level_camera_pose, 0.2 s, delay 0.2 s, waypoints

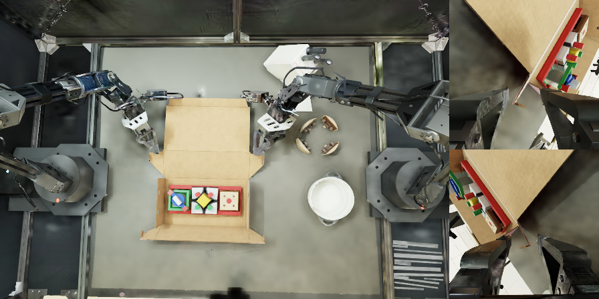R 76 811 81, -43 63 -64, 60 73 33, 35. L -227 813 88, 43 59 -68, 50 -79 -37, 35. Camera 860, -3 99 10, 100 3 0
R519703270457563436560573533035 L443703272543559432550421463035

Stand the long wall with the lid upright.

R518705268458564435559573534036 L444705270542560431550422462036
